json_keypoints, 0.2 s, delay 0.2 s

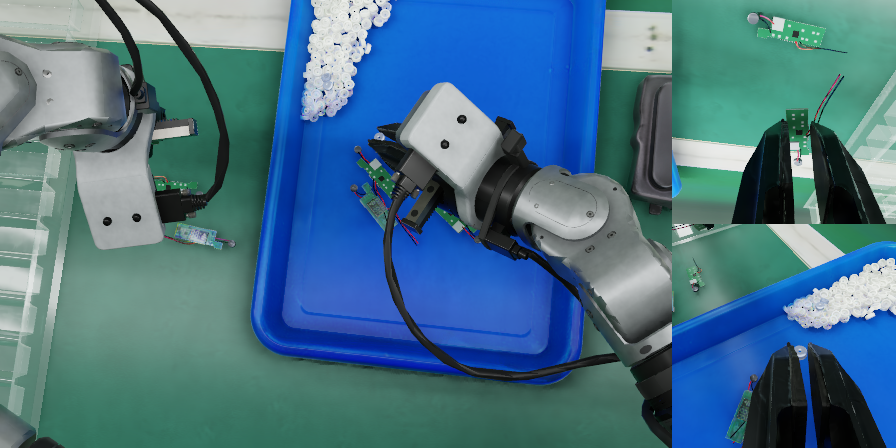R 302 129 58, 17 86 -47, 98 -22 -4, 6. L 248 306 59, 14 9 -99, -46 89 2, 12. Camera 143 50 711, 13 14 -98, 36 -93 -8
{"right": {"points": [281.4, 25.1, 114.7, 289.0, 131.6, 58.4, 314.7, 125.9, 57.2]}, "left": {"points": [230.9, 294.3, 176.8, 240.9, 319.7, 58.9, 255.7, 291.6, 58.4]}}

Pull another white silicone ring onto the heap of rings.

{"right": {"points": [280.5, 107.3, 100.7, 324.0, 196.7, 32.6, 341.5, 185.4, 32.3]}, "left": {"points": [235.2, 298.9, 142.5, 247.9, 318.8, 24.4, 258.3, 301.7, 24.3]}}
